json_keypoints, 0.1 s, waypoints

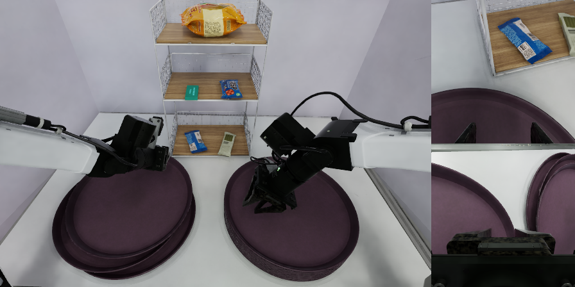R 208 -82 137, -4 53 -85, 17 84 51, 33. L 399 178 113, 75 -18 -64, -23 -97 0, 49. Camera -84 5 589, 75 0 -66, 1 -100 1
{"right": {"points": [212.7, -145.6, 238.7, 203.3, -104.5, 123.2, 212.3, -59.9, 150.6]}, "left": {"points": [309.2, 199.2, 189.3, 391.3, 144.5, 112.8, 407.1, 211.7, 112.8]}}

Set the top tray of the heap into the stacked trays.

{"right": {"points": [211.9, -91.5, 238.2, 215.1, -50.0, 122.4, 227.3, -5.8, 151.3]}, "left": {"points": [298.3, 247.0, 188.0, 376.6, 192.9, 108.3, 393.4, 253.5, 108.5]}}
